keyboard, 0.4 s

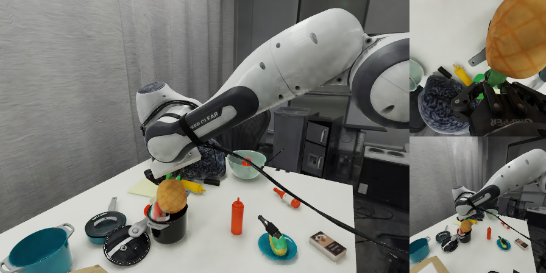R -122 385 645, 2 95 31, -86 17 -47, 23. Camera 487, 0 32 95, 100 1 0

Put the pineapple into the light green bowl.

> d7 r49 w4 x23
